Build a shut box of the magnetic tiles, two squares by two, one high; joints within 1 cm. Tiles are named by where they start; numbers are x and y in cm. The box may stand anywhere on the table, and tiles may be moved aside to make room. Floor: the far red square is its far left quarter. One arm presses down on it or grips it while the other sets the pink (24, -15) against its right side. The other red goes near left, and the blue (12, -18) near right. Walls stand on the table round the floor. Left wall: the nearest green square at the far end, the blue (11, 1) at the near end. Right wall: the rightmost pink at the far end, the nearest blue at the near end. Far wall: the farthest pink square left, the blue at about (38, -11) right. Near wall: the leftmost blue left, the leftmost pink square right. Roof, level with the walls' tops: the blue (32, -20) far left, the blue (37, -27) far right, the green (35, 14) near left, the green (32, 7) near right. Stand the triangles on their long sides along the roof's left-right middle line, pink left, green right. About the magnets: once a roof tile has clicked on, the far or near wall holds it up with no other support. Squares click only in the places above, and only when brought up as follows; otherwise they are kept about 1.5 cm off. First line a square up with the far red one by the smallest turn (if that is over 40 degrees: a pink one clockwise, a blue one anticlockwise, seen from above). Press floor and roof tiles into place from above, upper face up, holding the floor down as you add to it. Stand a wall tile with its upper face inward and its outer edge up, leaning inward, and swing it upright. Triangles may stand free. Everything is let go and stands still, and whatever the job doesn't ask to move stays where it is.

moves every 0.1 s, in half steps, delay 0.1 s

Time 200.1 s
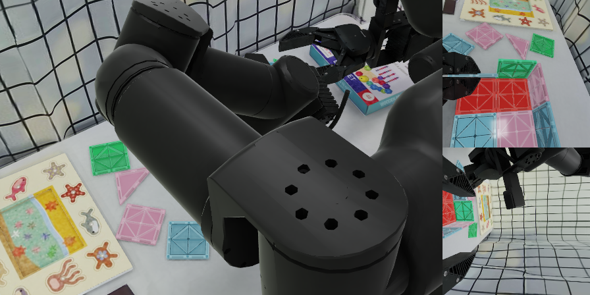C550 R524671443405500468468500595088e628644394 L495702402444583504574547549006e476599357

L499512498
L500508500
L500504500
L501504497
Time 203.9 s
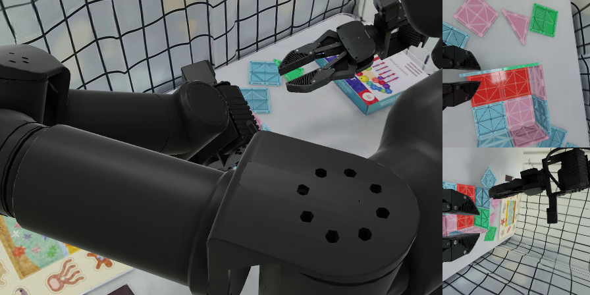C550 R524670431409530470463476590031e646635393 L492696397490593534593497537024e446590327

R504500445529494480500 L487490482506538498540e480482454
R504500445529494480500 L486494480506538498540e479488452
R503498445529494480500 L487498482507536497530
R503498445529494480500 L485498484507536497519
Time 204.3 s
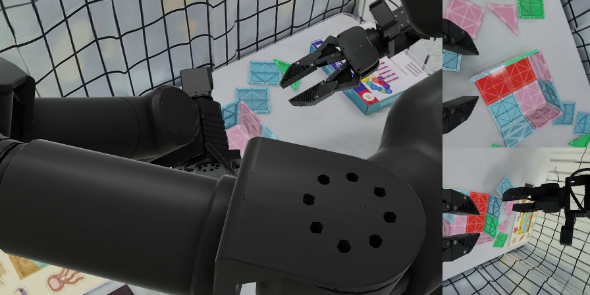C550 R525670422416548477456463582031e654628394 L491695394503592540599493508074e443586319

R503498445529494480500 L484502480506536498508
R503500445527494481500 L481504484506536498500
R500498461515496490500 L481506484507536497500
R497496482 L481506484507536497500
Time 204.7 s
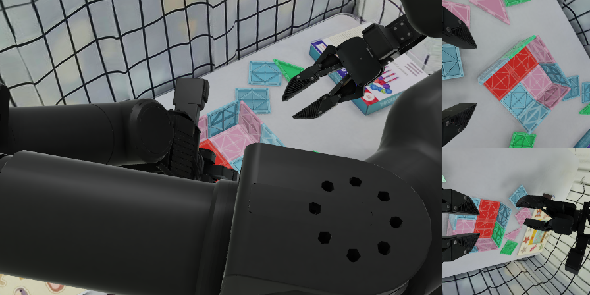C550 R525670413424563485448455573031e658622396 L489696390518589542597490480087e441583313

L483508483506536498500
L482508486506536500500
L481508484507536497500e494508472
L482508486507536497500e496512472
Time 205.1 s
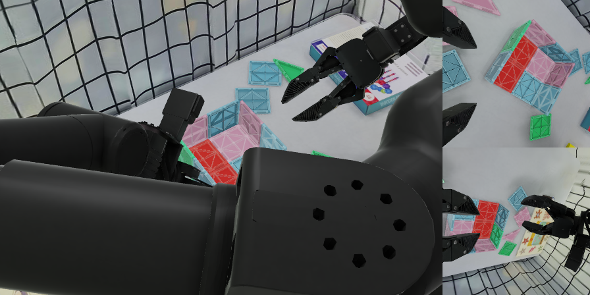C550 R525670412424563485448454572031e658621396 L487697387531587539588489453087e440582308

L484508487507536497500
L487506488507536497500
L483510483506536498500
L483512485507536497500
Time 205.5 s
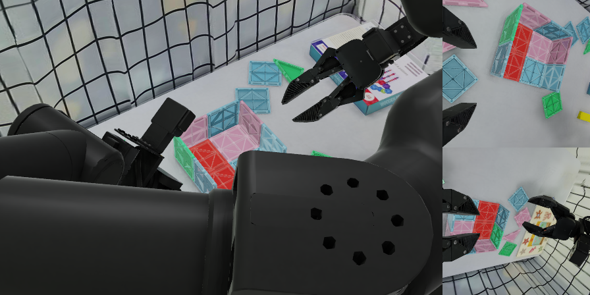C550 R525670412424563485448454572031e658622396 L485698384544584533571490430087e439584305

L485512484507536495500
L487512483505536496500
L485512484507538497500
L486512486507538497500e503530507
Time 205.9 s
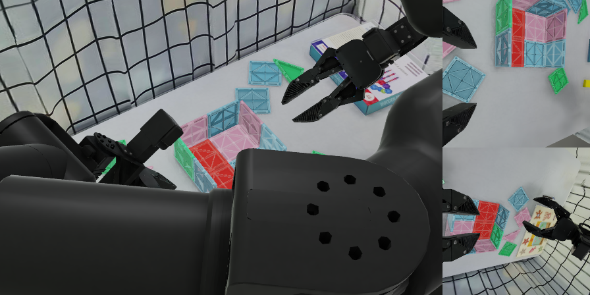C550 R525670412424563485448454572031e658622396 L483700380555581523549492413087e439587306

L485514484506536498500e504534511
L488510492509536495500
L488512492509536495500
L489516494506532498500
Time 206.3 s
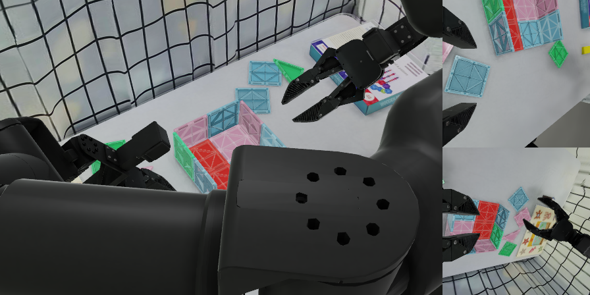C550 R525670412424563485448454572031e658622396 L481702376562578511522496403087e440592309

L494512496504522499500
L498510501504514499500
L498514501504512499500
L499514503504514499500
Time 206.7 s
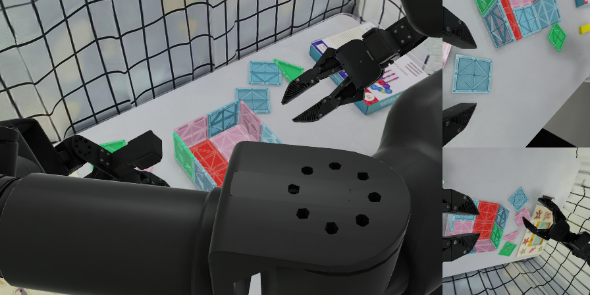C550 R525670412424563485448454572031e658622396 L479705375564577503507498400087e442597314

L499514503504514499500
L499508503502508499500
hold
L501498504
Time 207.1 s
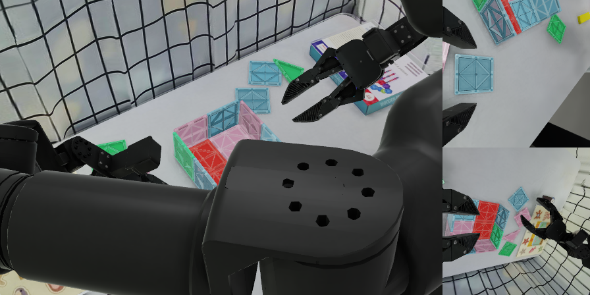C550 R525670412424563485448454572031e658622396 L479707375565576499500499400087e444601317

L502496506
L502496506
L501498504
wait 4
L501516502
L501528502
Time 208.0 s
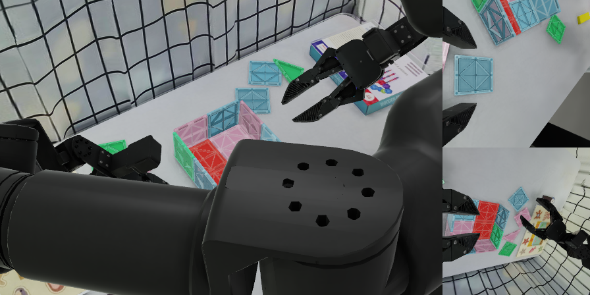C550 R525670412424563485448454572031e658622396 L479707375565576499500499400087e444601318

L503534497
L500528496
L501516497
L501514497
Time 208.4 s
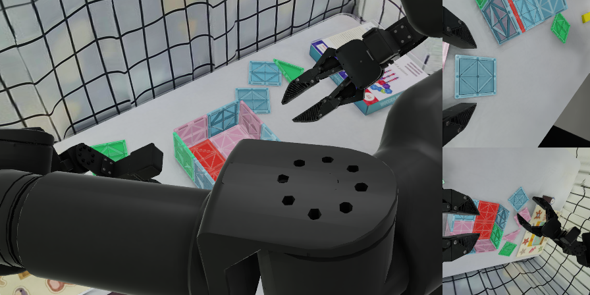C550 R525670412424563485448454572031e658622396 L480712376565576499500500400087e446605319

L499516498
L499518496
L499518496
L501518497
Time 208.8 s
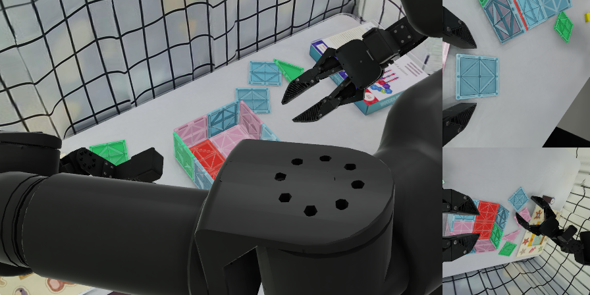C550 R525670412424563485448454572030e658622396 L479715376565576500500500400087e447607320

L501514497
L501508497
hold
L499502498500500500478
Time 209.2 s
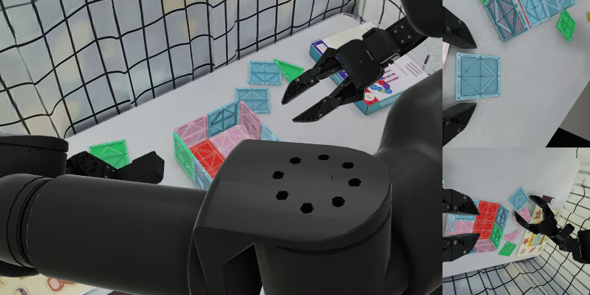C550 R525670412424563485448454572030e658622396 L480716375565576499500499400087e448609321

L499502498500500500478
L499502498500500500482
L499502498500500500492
L499502498500500500492
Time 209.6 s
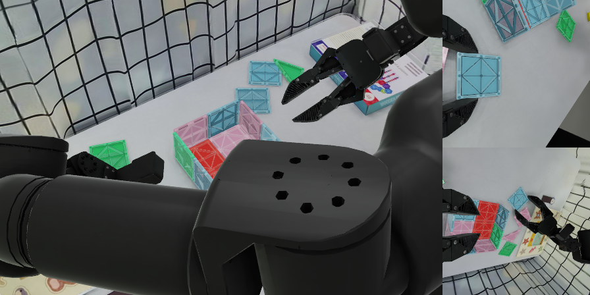C550 R525670412424563485448454572030e658622396 L480716376565576500500500400074e448609321

L499502498501500502492
hold
hold
hold
hold
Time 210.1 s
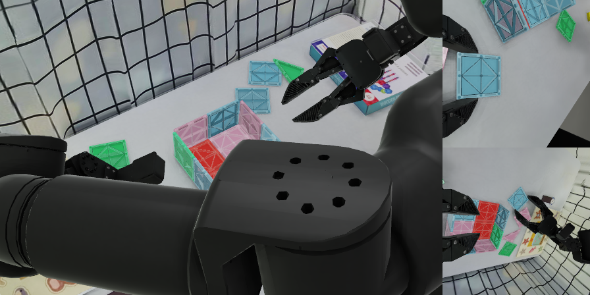C550 R525670412424563485448454572030e658622396 L480716376564576500500500400074e448608320

L499474498
L499448498
L499426503494494496490
L500420504486490492490
L500448504492492495490
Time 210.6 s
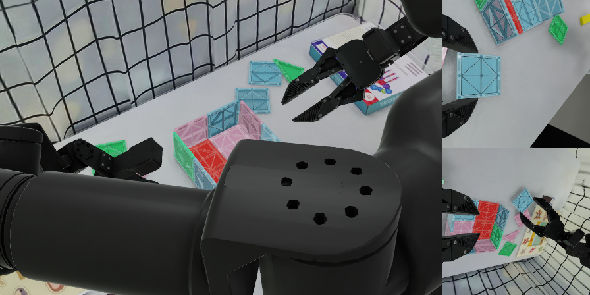C550 R525670412424563485448454572030e658622396 L480707375566575498503496400074e444601318

L500456506487488494490
L505452502477482490490
L508442510473480487490e493482488
L512444510473478487490e494484490
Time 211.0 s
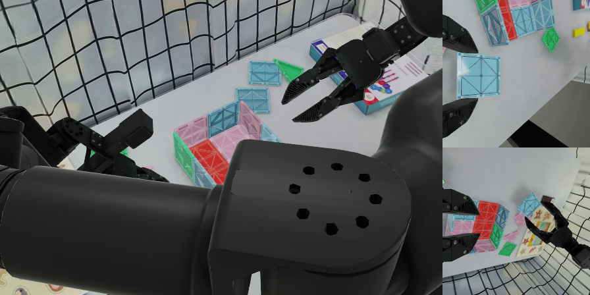C550 R525670412424563485448454572030e658622396 L480697375570571495513481403074e443596316

L522446519475476486490
L526450522474480489490
L532456526474480489490
L537462531473480487490
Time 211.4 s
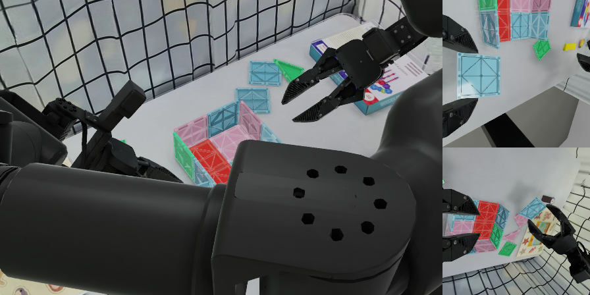C550 R525670412424563485448454572030e658622396 L484688378577563494526460412074e442593316

L542470531473480487490
L543478533473478487490
L543482535473478487490e511512524
L545488534473480487490
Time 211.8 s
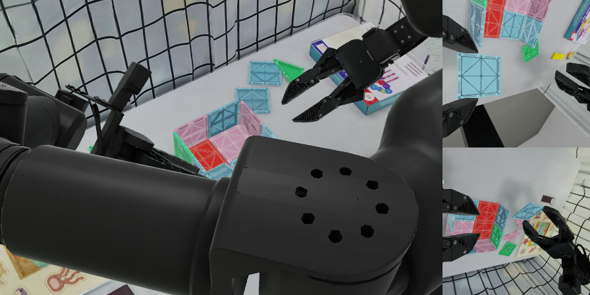C550 R525670412424563485448454572030e658622396 L493683384584554495534441427074e444592321

R496498484502492499500 L548486535473478487490
R492496469506486498500 L545488532473478487490
R493494475504490500500 L525492520486488492490
R490494474504490500500 L524496519487490494490
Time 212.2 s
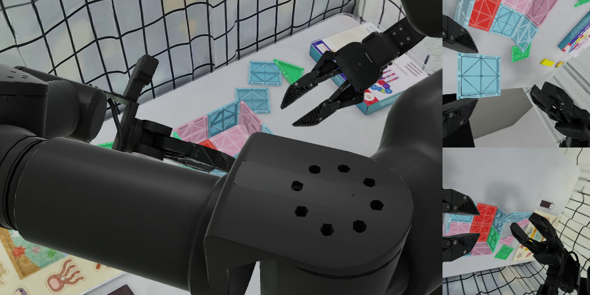C550 R524669409425564483444453568030e657622397 L501681389589546499538426445074e447594327

R491496471504488499500 L526492522484488491490
R490492468504488499500 L528492522486488491490
R493494481504492500500 L517494515492492495490
R496496484503494501500 L513496512492494497490
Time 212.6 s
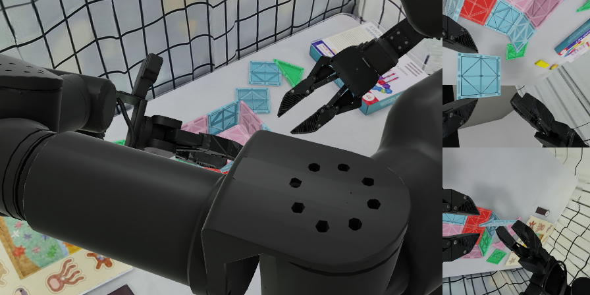C550 R523668404427565479439451562030e655623398 L505681393591542501538419456074e449596330

R498498488502494499500 L514494514492494497490
R498498488 L515494511492494497490
R496498489503496501500 L513494512494494496490e503512501
R498500488502494499500 L513494512494494496490e503512501
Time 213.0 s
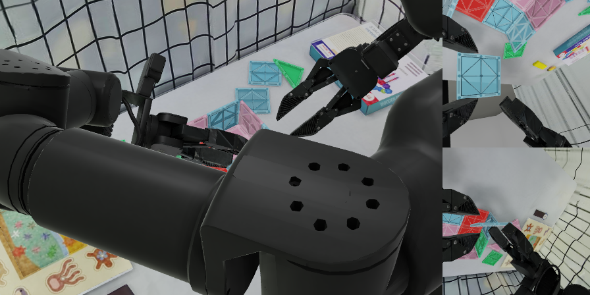C550 R522668402428566478437451560030e655623398 L508680394591541502538416462074e450596332

R498498488 L513494512493492494490
R497498493 L510494509496494495490
R499500496 L504496505
L501496504
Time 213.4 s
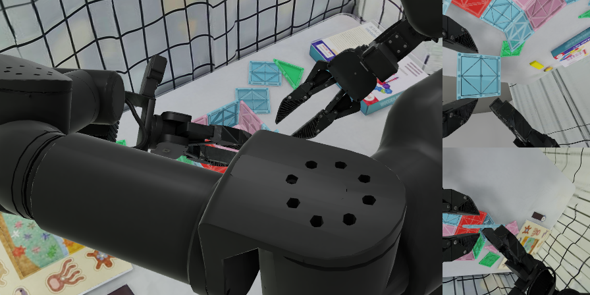C550 R522668399429566477435450558030e654624398 L510680396592538504537413467074e451599332

L501496504
L501496504
L501494504
L501496504
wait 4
R485516495
R470530490
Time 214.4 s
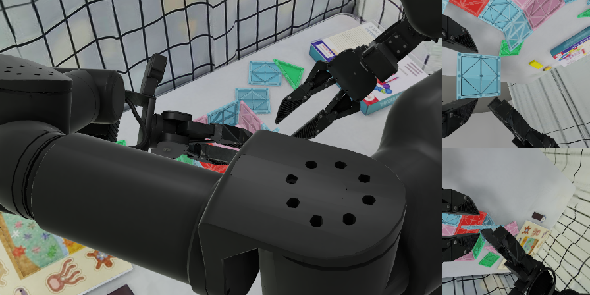C550 R521668399429566477435450558030e653625398 L510680396592538505537413467074e451599332

R462538485498498501500
R460538485
R475522490500498500469
R492506495500500500469
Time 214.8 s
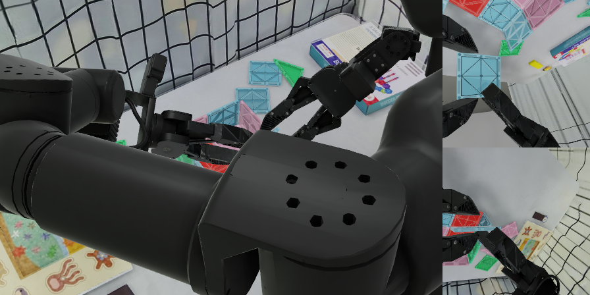C550 R514675397429566476435450557026e647631397 L510680396592538505537413467074e451599332

R501498502500500500479
R502502499499500498495
R502502499499500498495
R502502499500500500495
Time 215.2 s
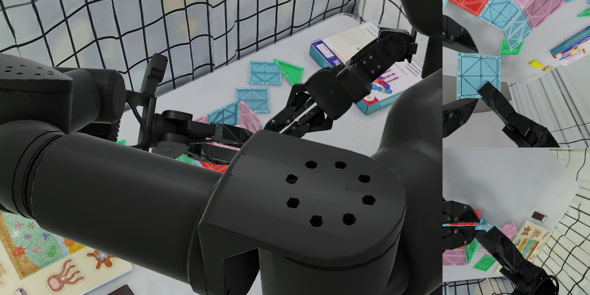C550 R514675397429566476435450557006e646632397 L510680396592538504537413467074e451599332

L497500499500500500514
L497500499500500500514
L498500501500500500512
L500502500500500500506
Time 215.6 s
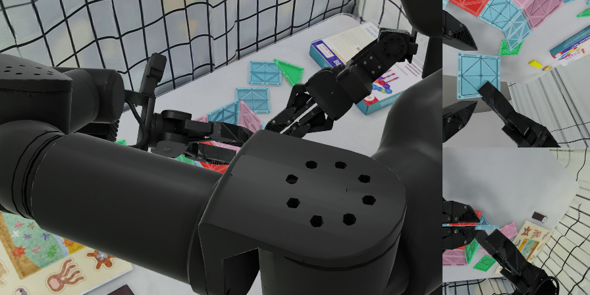C550 R514675397429566476435450557006e646632397 L510679396593538505537413467083e451598332

hold
hold
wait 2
L480490503
L457478510
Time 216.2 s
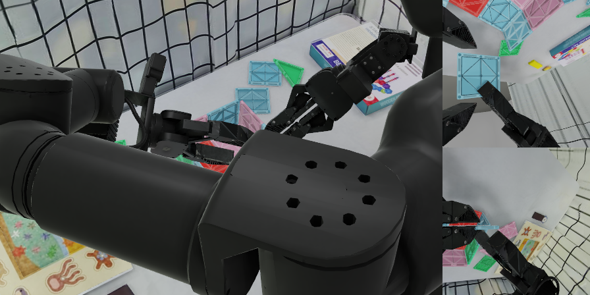C550 R514676397429566476435450557006e646632397 L510679396593537505537413467087e450598332

R495506504491502493495 L442474494
R490514506482504486495 L442474471
R481508512482506486495 L446478461
R479508512481506484495 L459484449
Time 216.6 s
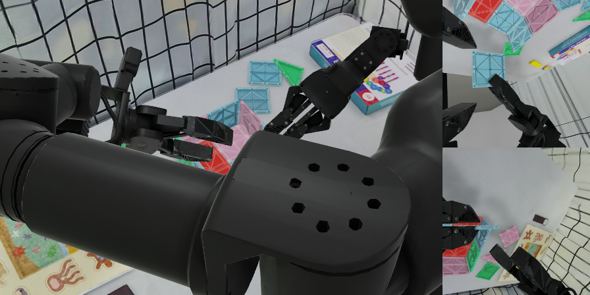C550 R513678398433569472433460562006e642634398 L499674394593537505537413467087e448595328

R479510512478506483495 L469490437
R480506510482506488495 L477496445
R478510510481506484495 L482496453
R478516510474506478495 L485494454e483500451
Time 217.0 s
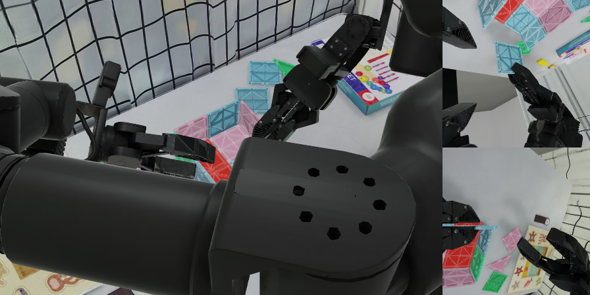C550 R511681399439572466432475569006e635637400 L494673384593538505537413467087e443592320

R472514517472508478495 L489496470e489504466
R472514517472508478495 L499496492
R473516515472508477495
R473516515472508477495
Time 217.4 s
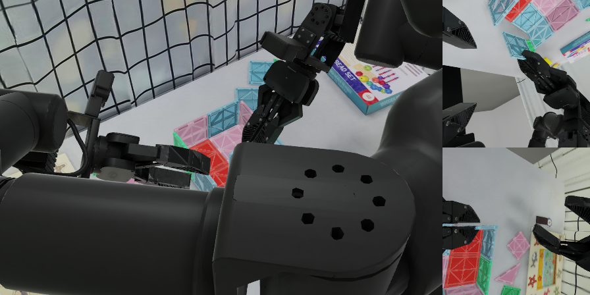C550 R507686402451573453434505575006e620639403 L492672378593538505537413467087e441592314

R474516516472508477495
R476518516472508477495
R475518514472508477495
R476520511472508477495
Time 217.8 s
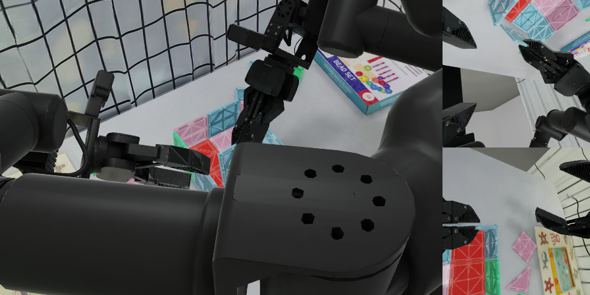C550 R504690404459570442441528575006e608639406 L492672378593538505537413467087e441592314

R480520510472508478495
R486518508477508479495
R490514506483506485495
R491510504490502491495e471478513
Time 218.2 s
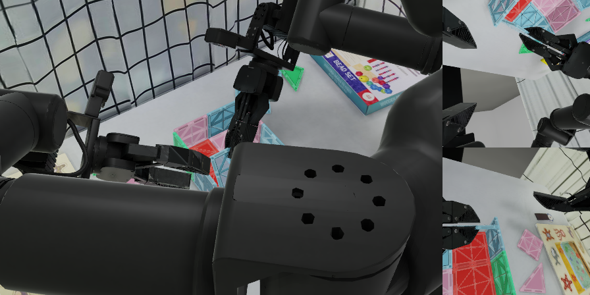C550 R501695406467563430452553570006e593635408 L492672378593538505537413467087e441592314

R494510502494500496495e482480513
R498510505497500497495
R499510503497502497495
R497510497494502496495
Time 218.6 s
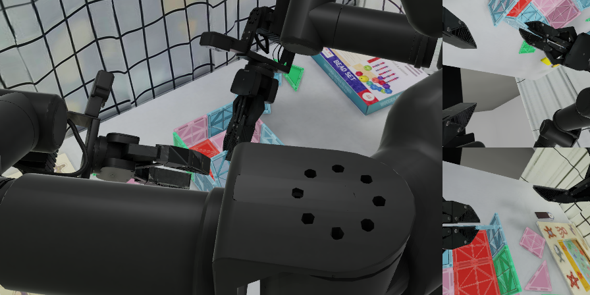C550 R501698406469561428455557568006e590633409 L492672378593538505537413467087e441592314

R495506498
R496500500
R496496500e497490508
R496494500e497490510
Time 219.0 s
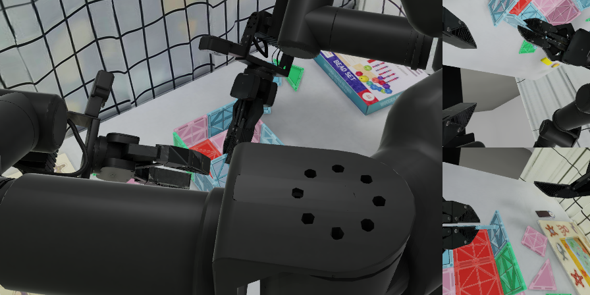C550 R500700406469560426457560567006e588632409 L492672378593538505537413467087e441592314

R500496504
R499496503
R498496501
hold
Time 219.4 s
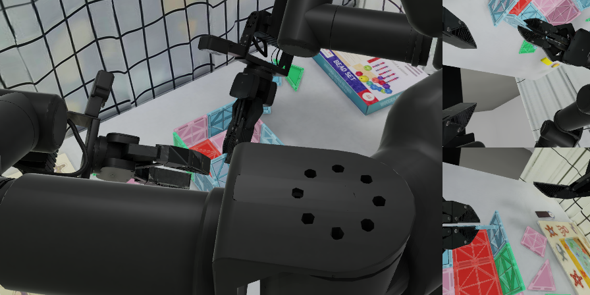C550 R500700406469560426457560567006e588632410 L492672378593538505537413467087e441592314

hold
hold
hold
hold
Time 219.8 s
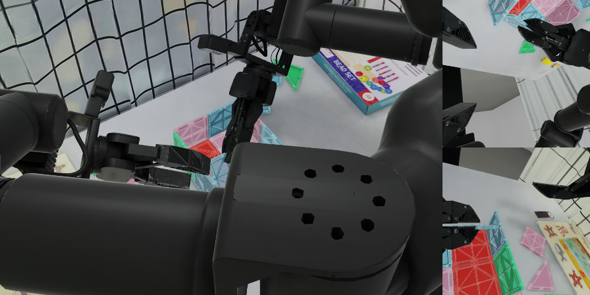C550 R500699406469560426457560567006e587631410 L492672378593538505537413467087e441592314

R493508494
R487514488
R491510488
R500510489
R505514490
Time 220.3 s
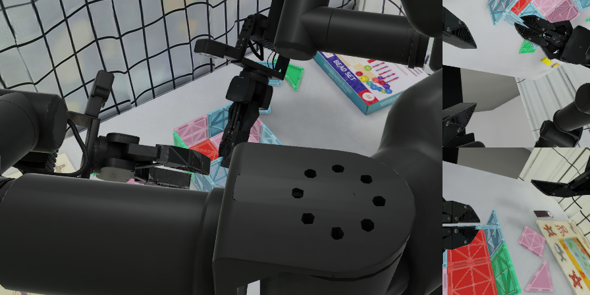C550 R498701405469560426456560567006e586632409 L492672378593538505537413467087e441592314

R508516488
R505512492e504496505
R504512494e500494506
R506514500
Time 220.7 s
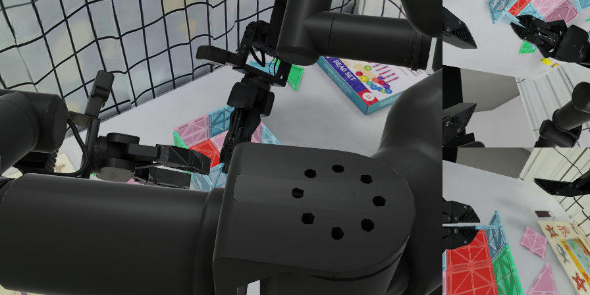C550 R499703403469560426457560567006e587632409 L492672378593538505537413467087e441592314

R504514500
R502514499
R501512497
R502510499
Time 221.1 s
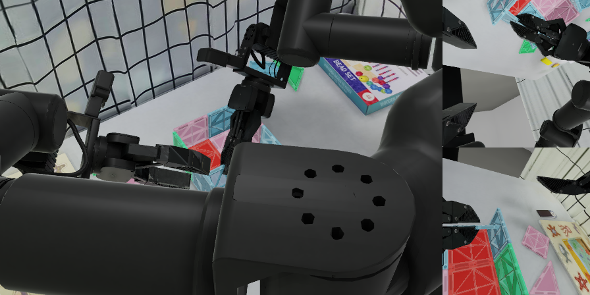C550 R499704403469560426456560567006e587632409 L492672378593538505537413467087e441592314

R502508499
R502508499
R502508499
R502508499
R503506501
R503506501
R500506500
R499506498502502499495
R502502495513502506495
R505498492522502513495
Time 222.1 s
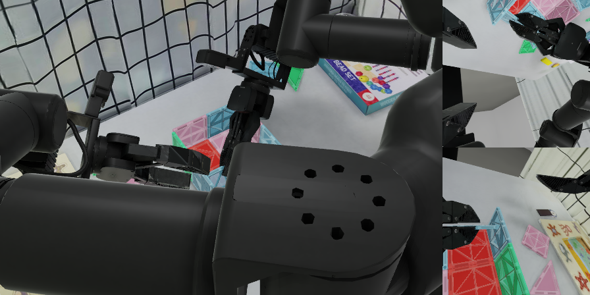C550 R499705402468561427456558568006e588633409 L492672378593538505537413467087e441592314

R511496489525500516494
R512496487525500514495
R512498487525500514495
R512498487527500513495
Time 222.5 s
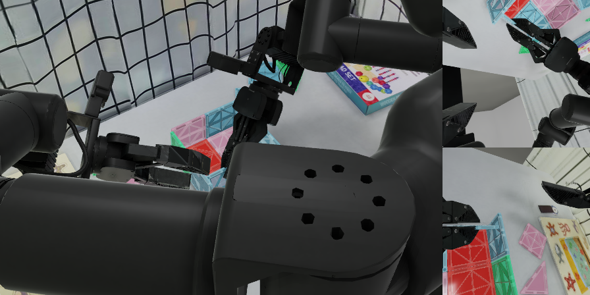C550 R499703401461569439451540577006e601636408 L492672378593538505537413467087e441592314

R514500486527500513495
R514500486525498514495
R514502486523498515495
R514502486522500513495
